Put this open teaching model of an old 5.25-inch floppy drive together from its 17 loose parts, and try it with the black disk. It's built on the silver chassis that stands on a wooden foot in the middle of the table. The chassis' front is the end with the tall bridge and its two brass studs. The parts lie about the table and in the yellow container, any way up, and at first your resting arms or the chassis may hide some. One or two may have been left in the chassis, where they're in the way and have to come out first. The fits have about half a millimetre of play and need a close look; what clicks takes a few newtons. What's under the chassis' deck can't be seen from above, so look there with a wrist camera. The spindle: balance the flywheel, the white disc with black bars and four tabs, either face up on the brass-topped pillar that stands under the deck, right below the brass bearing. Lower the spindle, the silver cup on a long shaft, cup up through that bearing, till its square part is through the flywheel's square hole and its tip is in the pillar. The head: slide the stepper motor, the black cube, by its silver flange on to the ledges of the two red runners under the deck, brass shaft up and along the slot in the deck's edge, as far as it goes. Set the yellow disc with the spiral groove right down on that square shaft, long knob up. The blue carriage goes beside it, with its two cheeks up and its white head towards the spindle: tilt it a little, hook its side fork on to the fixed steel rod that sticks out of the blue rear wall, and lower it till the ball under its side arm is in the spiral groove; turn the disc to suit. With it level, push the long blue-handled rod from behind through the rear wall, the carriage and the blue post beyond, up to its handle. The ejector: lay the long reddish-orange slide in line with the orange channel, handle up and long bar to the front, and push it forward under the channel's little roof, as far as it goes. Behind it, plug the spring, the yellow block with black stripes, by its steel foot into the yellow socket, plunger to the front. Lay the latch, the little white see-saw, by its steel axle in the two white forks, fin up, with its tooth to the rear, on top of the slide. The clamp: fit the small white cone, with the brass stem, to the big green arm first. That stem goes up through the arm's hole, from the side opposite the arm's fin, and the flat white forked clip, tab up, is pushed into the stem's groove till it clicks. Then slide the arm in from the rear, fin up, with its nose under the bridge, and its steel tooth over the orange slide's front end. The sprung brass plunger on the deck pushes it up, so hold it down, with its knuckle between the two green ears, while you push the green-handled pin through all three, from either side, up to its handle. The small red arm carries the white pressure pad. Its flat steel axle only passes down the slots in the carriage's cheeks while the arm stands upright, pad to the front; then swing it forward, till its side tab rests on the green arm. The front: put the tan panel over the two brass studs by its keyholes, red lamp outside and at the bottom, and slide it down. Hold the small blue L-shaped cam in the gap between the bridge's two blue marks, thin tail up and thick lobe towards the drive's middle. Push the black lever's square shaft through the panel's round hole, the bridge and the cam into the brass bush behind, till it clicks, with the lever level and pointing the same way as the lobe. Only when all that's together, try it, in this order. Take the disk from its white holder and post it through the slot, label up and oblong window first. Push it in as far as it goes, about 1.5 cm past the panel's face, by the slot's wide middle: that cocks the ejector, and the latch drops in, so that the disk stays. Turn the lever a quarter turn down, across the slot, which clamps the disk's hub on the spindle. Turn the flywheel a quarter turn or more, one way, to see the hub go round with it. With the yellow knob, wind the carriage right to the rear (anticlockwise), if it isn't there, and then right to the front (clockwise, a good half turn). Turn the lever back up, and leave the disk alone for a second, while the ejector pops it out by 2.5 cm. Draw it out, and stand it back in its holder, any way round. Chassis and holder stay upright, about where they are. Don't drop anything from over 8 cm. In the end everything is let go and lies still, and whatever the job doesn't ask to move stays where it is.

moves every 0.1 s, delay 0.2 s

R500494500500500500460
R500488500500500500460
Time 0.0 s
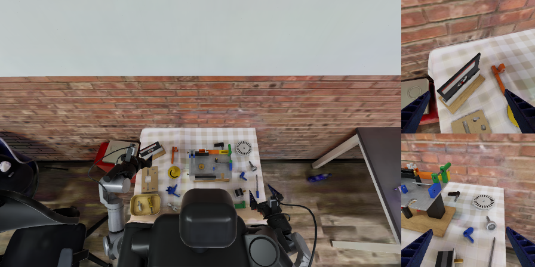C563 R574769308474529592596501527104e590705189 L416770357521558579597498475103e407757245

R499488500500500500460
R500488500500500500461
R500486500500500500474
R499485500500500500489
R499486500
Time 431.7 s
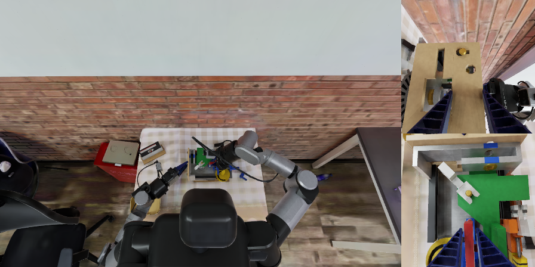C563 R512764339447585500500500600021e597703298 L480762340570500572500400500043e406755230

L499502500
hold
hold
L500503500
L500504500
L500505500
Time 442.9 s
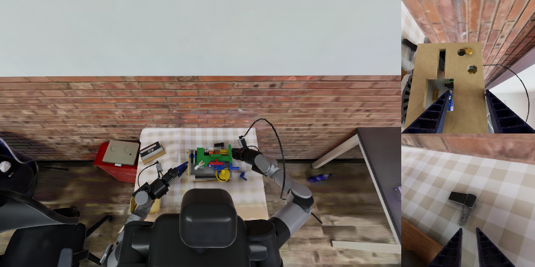C563 R545807377447562557584528547021e600725285 L480765340570500571500400500051e408756229

R495507497500503501500
R495507496
R495504498500501501500
R495503501
R495504501
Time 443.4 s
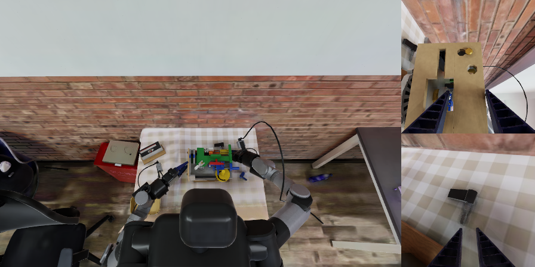C563 R544810376448562559585529544021e600726285 L480765340570500571500400500051e408756229

R497504502
R498504503
R497503503
R497503503
R497503503
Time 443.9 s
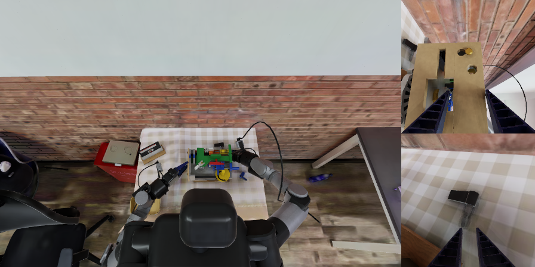C563 R542812377448562559585529544021e598728285 L480765340570500571500400500051e408756229

R496503504
R496503504
R497502503
R498500501
hold
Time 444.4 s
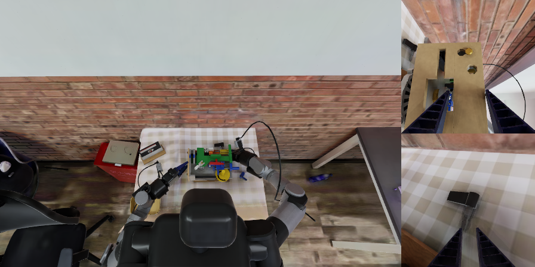C563 R541813378448562559585529544021e596730286 L480765340570500571500400500051e408756229

hold
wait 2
R497503503
R495505506
R494506506
R497504505
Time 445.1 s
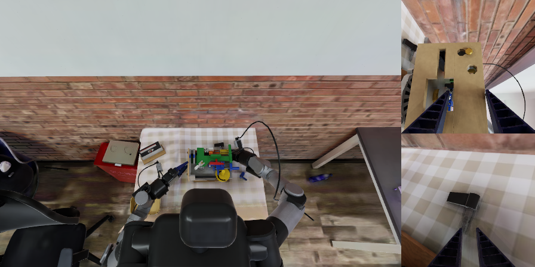C563 R540814379448562559585529544021e595731287 L480765340570500571500400500051e408756229

R497504505
R497504505
R496504505
R497504504
R497503504
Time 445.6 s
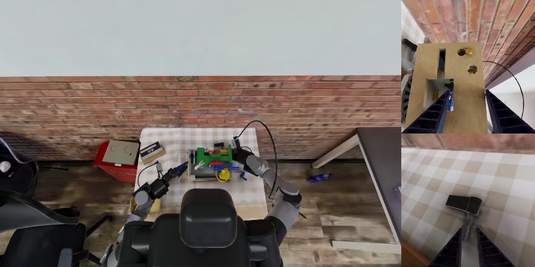C563 R538816382448562559585529544021e591733289 L480765340570500571500400500051e408756229

R498502503
R498502503
R497503503
R497503503
R497503503
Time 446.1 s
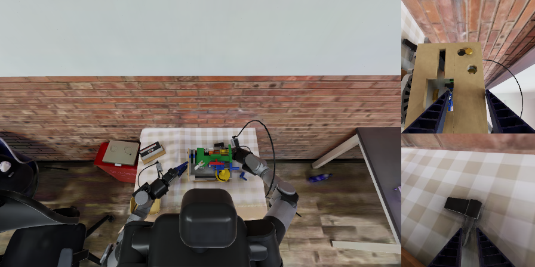C563 R537818383448562559585529544021e588735290 L480765340570500571500400500051e408756229

R497503503
R497503503
R498503503
R498502503
R498502502
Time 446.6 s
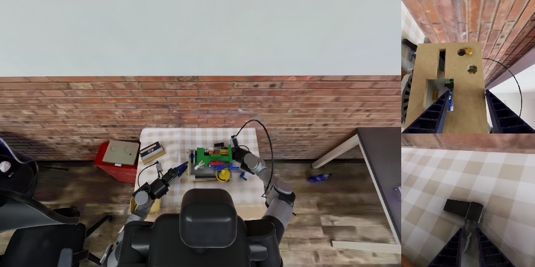C563 R535819385448561559585529544021e585736291 L480765340570500571500400500051e408756229

R498502502
R498502501499500500478
R499501501499500500478
R499501500500500500486
R499501499500500500486
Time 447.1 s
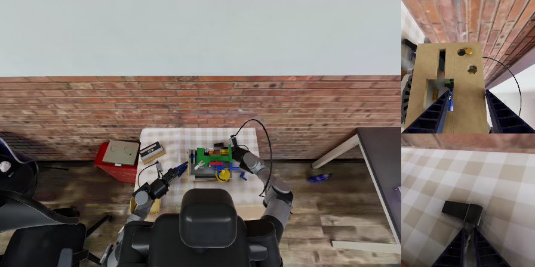C563 R535820386448562559585529544014e583737291 L480765340570500571500400500051e408756229

R499501499500500500486
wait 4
R500497500
R500493500
R501489501
R500488502
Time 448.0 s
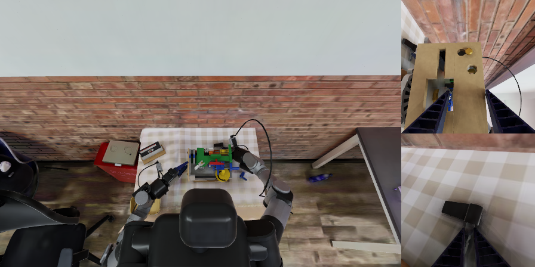C563 R535819385448562559585530543014e584736291 L480765340570500571500400500051e408756229

R499493501
R500497501
R500498502
R501498502
R501498502
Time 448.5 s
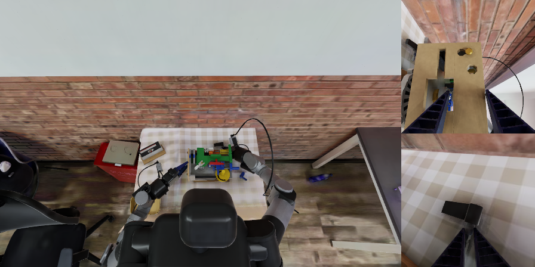C563 R534817385448562559585529544014e586734292 L480765340570500571500400500051e408755229

R501498502
R501498502
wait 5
L493500494
L487500488
L485499487500501500478
L487498488500503500478
L488493490500508501489
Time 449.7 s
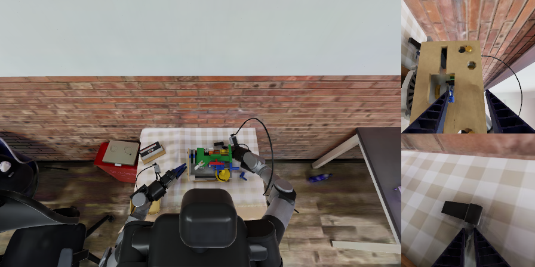C563 R535816386448562559585529544014e586734292 L477764336571500571500400500041e406754227

L488489491500512501500
L487485493500515502500
L486484493500516503500
L485482493501516503500
L485482492500516503500
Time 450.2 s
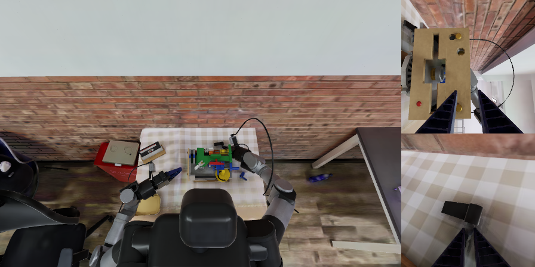C563 R535816386448562559585529544014e586734292 L471758330585501553501400500030e398748231

R500500500500500500488 L485481492500516503500
R500500500500500500488 L485481492501516503500
R500500500500500500488 L484481492501516504500
L483480492501516505500
L483479492501516505500
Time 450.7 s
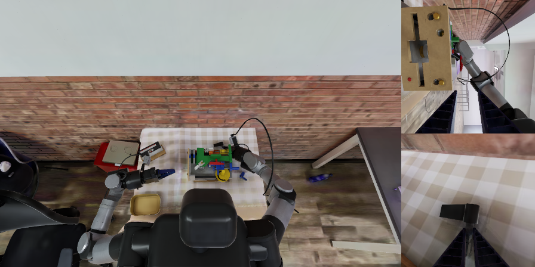C563 R535816386448562559585529544012e586734292 L464748324597506524506400499030e388740245

L483479491501516505500e494484529
L490488496501508503500e498493516
L497496502
hold
hold
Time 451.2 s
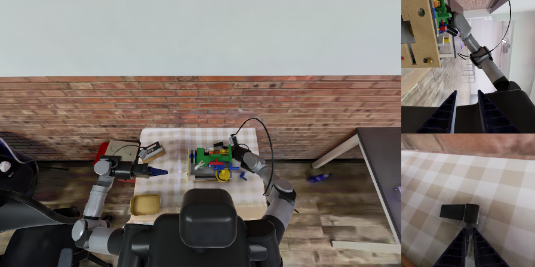C563 R535816386448562559585529544012e587734292 L458741320599511504512401496030e384734256

hold
R505498498
R510495496
R512495495
R510496494
R507497495
R507497495
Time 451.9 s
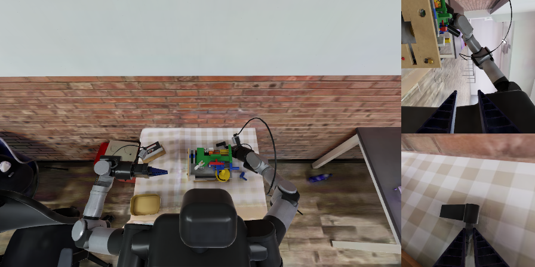C563 R540814385449562559585529544012e590732290 L458741320599512505512401496030e384734255

R509497494
R512496494
R511496494
R510495494
R508496495
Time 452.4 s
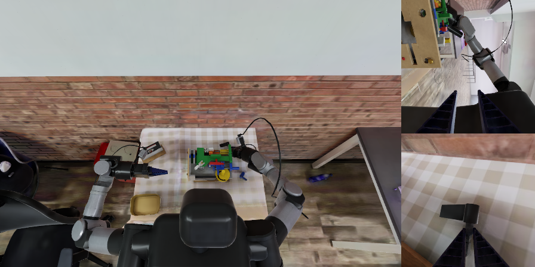C563 R546811383449562559585529544012e594730288 L458741320599512505512401496030e384734255

R509497495
R510496494
R512496494
R511495494
R510496494
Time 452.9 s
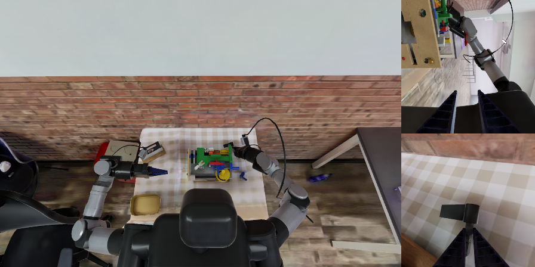C563 R552808381449562559585529544012e598729285 L458741320599512505512401496030e384734255

R509497495
R506494497500498502490
R505490499500497502490
R507488501499499502490
R505491501
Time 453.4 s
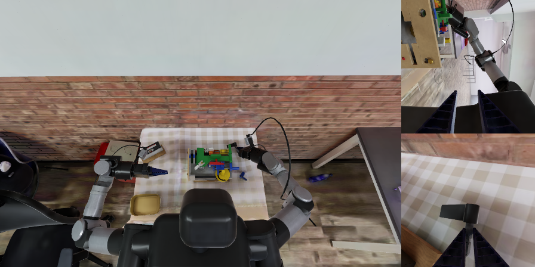C563 R556805380446561558584530546012e600727283 L458741320599512505512401496030e384734255

R499490504500498502490
R493490503500496502490
R491489505500497502490
R491489505500497503490
R491489505500497503490
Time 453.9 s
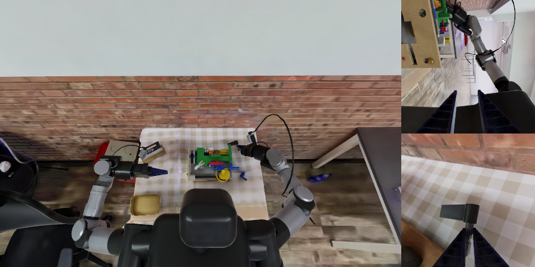C563 R556799381442560555581533549012e600726285 L458741320599512505512401496030e384734255

R491489505500497502490
R490488505500497502490
R492490504500497502490
R493490503500497502490
R492489502500497502490
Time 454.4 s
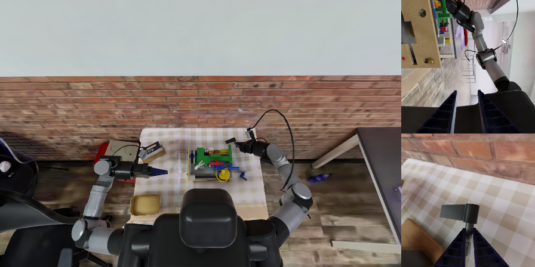C563 R552793384437557552576536554012e598725288 L458741320599512505512401496030e384734255

R491487502500497502490
R491488501500497502490
R492488501500497502490
R492488501499496502490
R492487502500496502490
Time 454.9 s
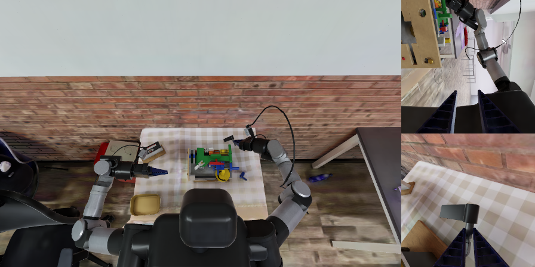C563 R548787384432556548572539557012e597723290 L458741320599512505512401496030e384734255

R492489502500497502490
R493490500
R492488499500497501490
R492487498500496501490
R492487499500497502490
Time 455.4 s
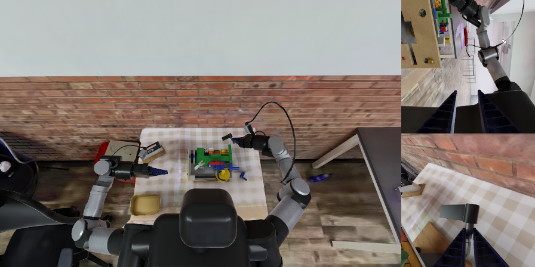C563 R545781384428554544568541561012e596721293 L458741320599512505512401496030e384734255

R493487499500497502490
R494487498500496501490
R494487499500497501490
R494489499499498501490
R494489497499497501490
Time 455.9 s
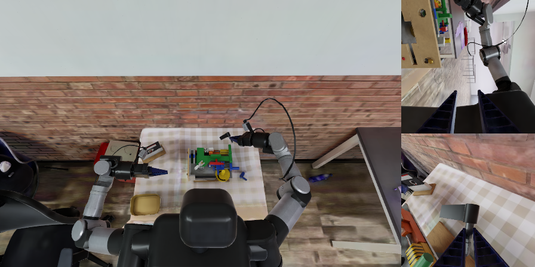C563 R541774384424552539563543565012e595718294 L458741320599512505512401496030e384734255

R493488496500496501490
R494488497500497501490
R493488497500497501490
R492487496500496501490
R492487495500496501490
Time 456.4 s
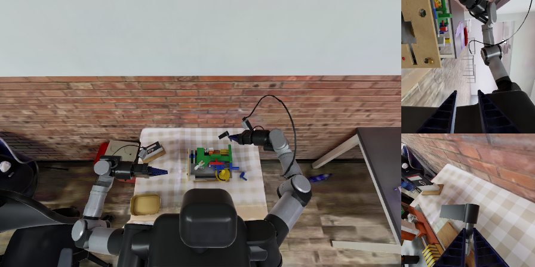C563 R538768382421551535558544568012e595716296 L458741320599512505512401496030e384734255

R493487496500497501490
R493489496500497501490
R492489495500497501490
R492489494499497500490
R492488493500496500490
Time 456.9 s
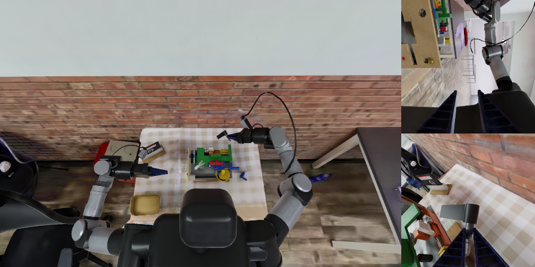C563 R535762380419550530554545571012e595714296 L458741320599512505512401496030e384734255

R491489493500496500490
R492489493500496501490
R492488493500496501490
R492489494500497500490
R492489494500497500490
